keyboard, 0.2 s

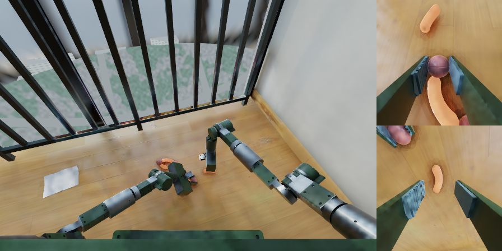R 117 878 445, 5 100 0, 6 0 100, 49. L 29 930 382, 59 77 24, 37 0 -93, 33. Base. Camera 954, 0 77 63, 100 0 0

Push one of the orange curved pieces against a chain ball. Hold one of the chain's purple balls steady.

R> d1 s3 L> x12
